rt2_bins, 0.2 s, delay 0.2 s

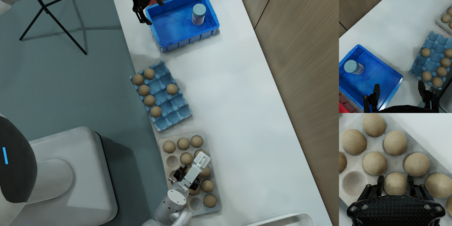R 557 -149 49, 39 32 -86, 64 -77 0, 39. L 582 363 262, 46 -45 -77, -71 -71 0, 71. Camera 470 -191 1230, 7 22 -97, 96 -29 0

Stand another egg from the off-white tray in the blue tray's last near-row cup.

0 127 130 154 128 128 128 133 128 128 128 128 128 128 0
